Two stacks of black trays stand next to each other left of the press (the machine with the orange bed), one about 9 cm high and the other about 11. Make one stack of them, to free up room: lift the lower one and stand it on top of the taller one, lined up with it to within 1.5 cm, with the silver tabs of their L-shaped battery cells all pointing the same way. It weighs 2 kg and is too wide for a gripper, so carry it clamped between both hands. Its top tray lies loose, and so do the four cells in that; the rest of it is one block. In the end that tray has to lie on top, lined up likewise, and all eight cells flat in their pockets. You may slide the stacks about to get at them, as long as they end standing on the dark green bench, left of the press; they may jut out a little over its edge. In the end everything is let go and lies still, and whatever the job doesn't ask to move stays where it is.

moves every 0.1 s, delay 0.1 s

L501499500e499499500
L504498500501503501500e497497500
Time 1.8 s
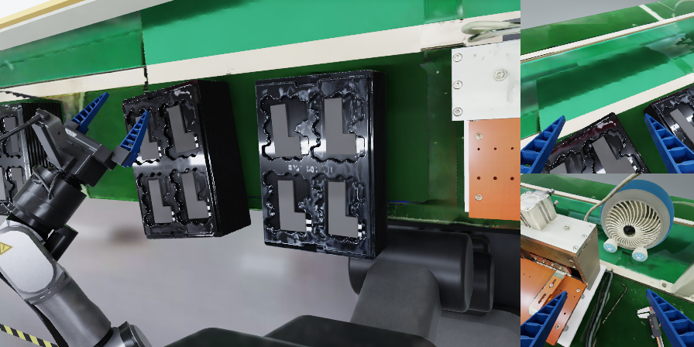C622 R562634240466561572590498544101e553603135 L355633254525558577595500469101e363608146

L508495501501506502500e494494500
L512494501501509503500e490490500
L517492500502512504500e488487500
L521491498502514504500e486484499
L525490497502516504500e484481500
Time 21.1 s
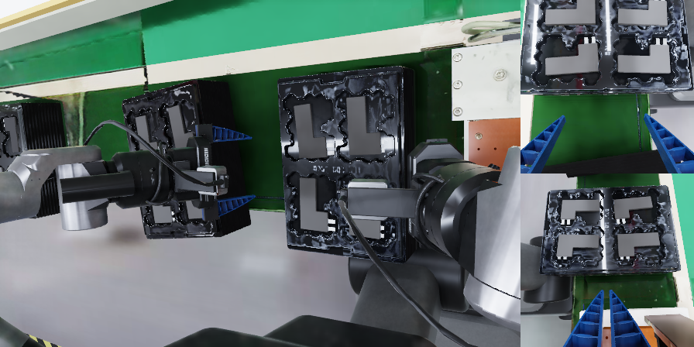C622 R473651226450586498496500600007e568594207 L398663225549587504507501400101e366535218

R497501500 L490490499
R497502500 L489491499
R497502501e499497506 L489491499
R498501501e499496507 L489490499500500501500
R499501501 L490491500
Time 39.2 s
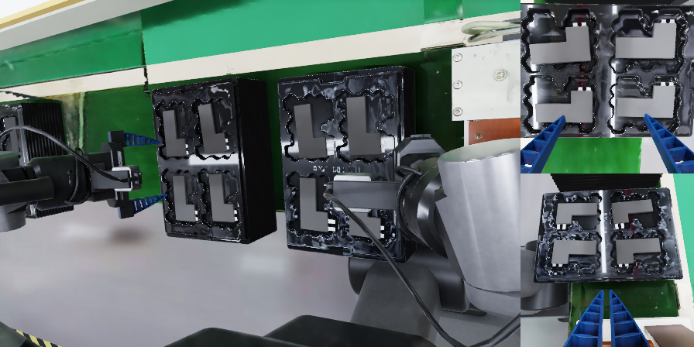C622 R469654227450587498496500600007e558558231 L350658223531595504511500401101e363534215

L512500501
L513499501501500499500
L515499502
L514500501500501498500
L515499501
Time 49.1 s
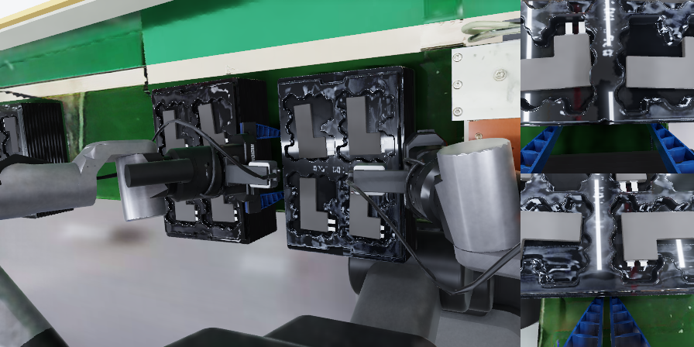C622 R465682228453588502496496600007e553586228 L408683226546589504507500400101e361555221

R477486500501498507500 L523490504502501494500
R473480500501497508500 L528486505502502492500
R471475500501497509500 L531482505502502491500
R469471499501497510500 L534479505502502491500
R470467497501497509500 L533474502502502491500
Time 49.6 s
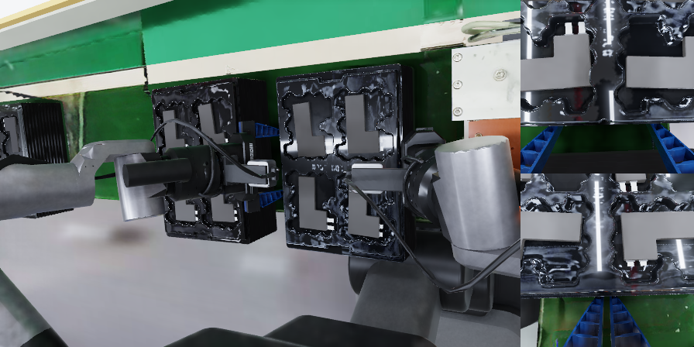C622 R465681229454589502496495600007e553585229 L408682227546589504507501400101e361554220

R470464495501497509500 L531470501501503491500
R469456496501496510500 L529463501501503491500e510474503
R472452497501496509500 L530458501501503491500
R473448498501496508500 L529453500501503491500
R474445498502496508500 L528450499501503491500
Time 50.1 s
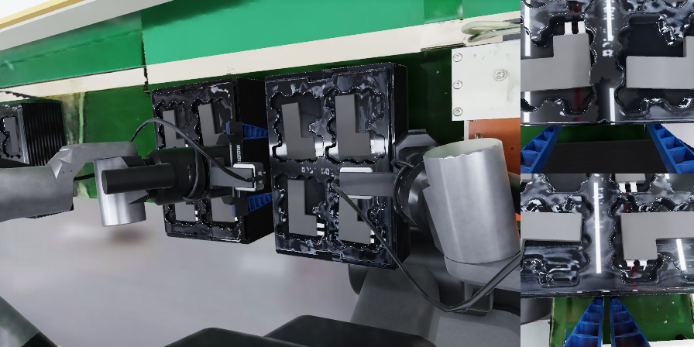C622 R465670229454589502496496600007e554579230 L407671226546589504507501400101e364543220

R475445498502497509500 L527449498501503491500
R476446498502497508500 L526450497501503491500
R473447499502497508500 L522452497500503492500
R469448500502496508500 L517453496500503492500
R467460500502496508500 L514465496500502491500
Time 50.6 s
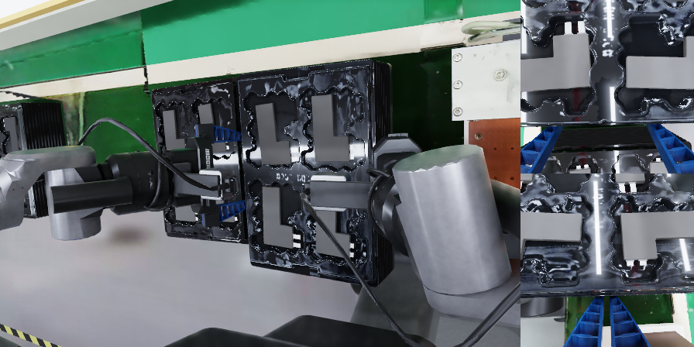C622 R463651229453588501496497600007e555568233 L405653226546589504506501400101e372525217

R466471500503497508500 L514477496500502491500
R466477499502497507500 L513483495499502492500
R466477500502496507500 L513483496500502492500
R467477501502497508500 L514483496500502491500
R467480500502497508500 L514485497500502491500
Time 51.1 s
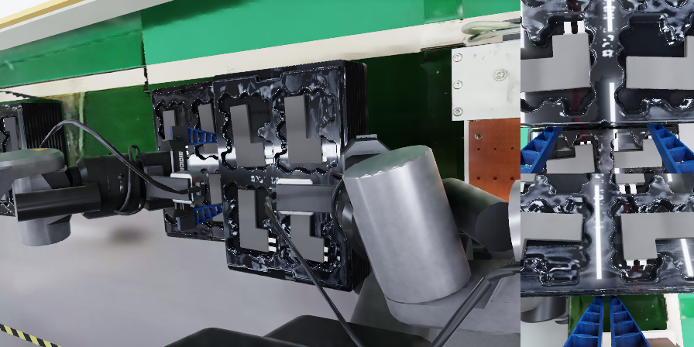C622 R456644228453588501495496600007e550564236 L398647225546589504507501400101e375519214

R466483500502497507500 L513488497500502491500
R465483500501497507500 L512489497499502491500
R465483500501497508500 L512490496499502491500
R466483500501498508500 L512490496500502491500e492502495
R471483500502498507500 L518490496500502491500e492501494
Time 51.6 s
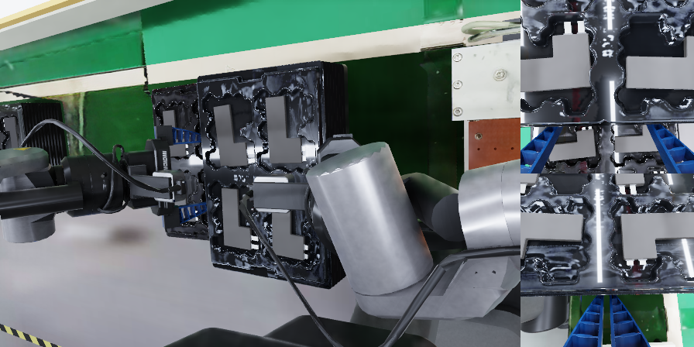C622 R449643228452588500495497600007e543565239 L391646225547588504507501400101e374519213

R471483501502497507500 L518490497499501491500
R468483501502497508500 L515490498499501491500
R465483500502497508500 L512490497500502491500
R465483499502497508500 L512490497500502491500
R466482499501498508500 L512490497500501491500
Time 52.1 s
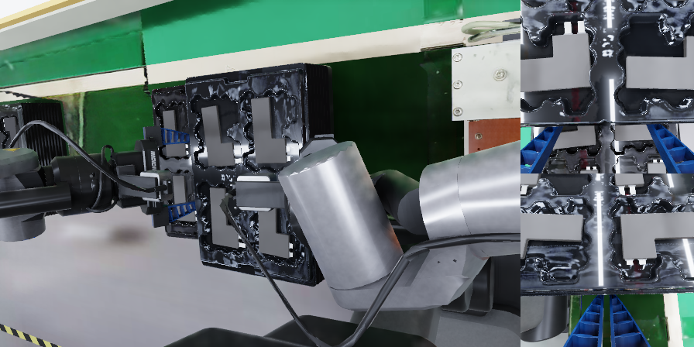C622 R442643228451587500495498600007e537566241 L385646225547588504507501400101e370521212

R471482500501498507500 L517491497499501491500
R471482500501497507500 L517491498499501491500
R469483499502497507500 L514490498500502491500
R466483499502498508500 L512491498500502491500
R466483499501498508500 L511491498500501492500
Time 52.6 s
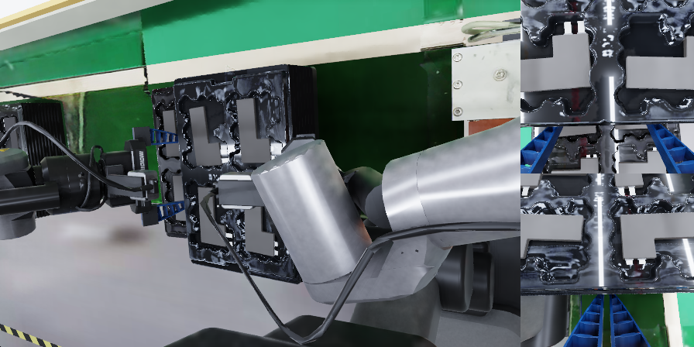C622 R436642228451587499495498600007e531567243 L379646225548588504507501400101e368522212

R467482500501498507500 L511491499500501492500
R472482499501498507500 L517491499499501491500
R472483498501498507500 L517491499499501491500
R470484498501498507500 L514491499500501491500
R467483498501498507500 L511492499500501491500
